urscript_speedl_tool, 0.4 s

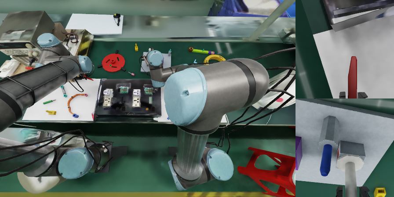R 16 655 601, -8 72 69, -99 0 -12, 24. L -440 667 436, 2 100 3, -32 4 -95, 19. Camera 753, 0 93 38, 100 0 0

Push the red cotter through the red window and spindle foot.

speedl(in_tool([0.000, 0.000, 0.000, 0.00, 0.00, 0.00]), a=5) # right
rq_move(187) # right
speedl(in_tool([0.123, -0.164, -0.029, 0.55, 0.11, 0.85]), a=5) # left
rq_move(255) # left
